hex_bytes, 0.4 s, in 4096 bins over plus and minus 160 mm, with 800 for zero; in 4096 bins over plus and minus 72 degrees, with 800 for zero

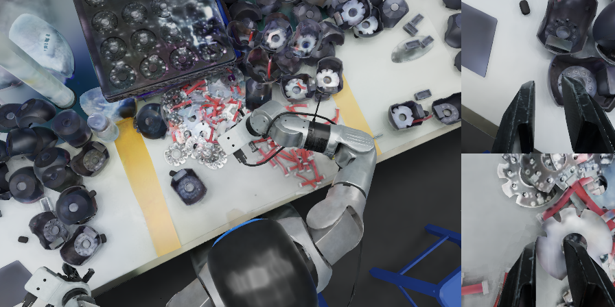R 10 923 203, -43 90 -6, -55 -21 81, 20. L -370 860 -113, -57 71 41, 58 -1 82, 18. Camera 958, 0 99 17, 100 0 0

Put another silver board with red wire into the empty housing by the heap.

8717EA77B800800800DCE800800800800800800C7B
